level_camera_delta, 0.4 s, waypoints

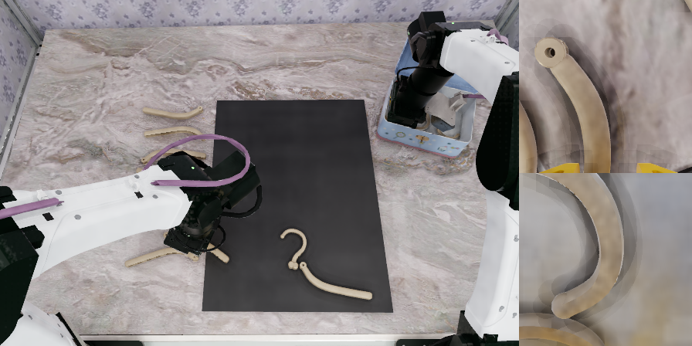R 269 689 462, -12 99 6, -24 3 -97, 20. L -136 675 215, -21 97 14, 37 -5 93, 22. Camera 704, -2 90 44, 100 2 0

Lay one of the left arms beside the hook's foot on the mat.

R500500500500500500501 L493520493493500507499
